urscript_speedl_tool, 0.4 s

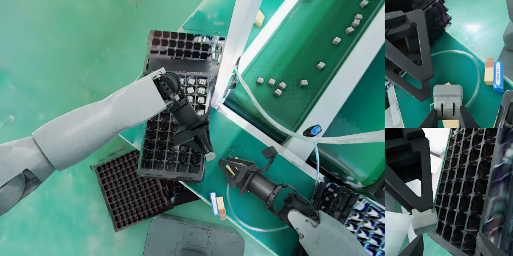R 91 702 52, -73 34 58, 52 84 16, 43. L 38 694 84, 51 39 -76, -83 44 -33, 17. Camera 918, -1 98 21, 100 1 0

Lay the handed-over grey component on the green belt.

speedl(in_tool([-0.037, -0.037, -0.066, 0.41, -0.01, -0.04]), a=5) # right
rq_move(129) # right
speedl(in_tool([0.024, -0.011, 0.074, 0.19, 0.33, 0.01]), a=5) # left
rq_move(226) # left
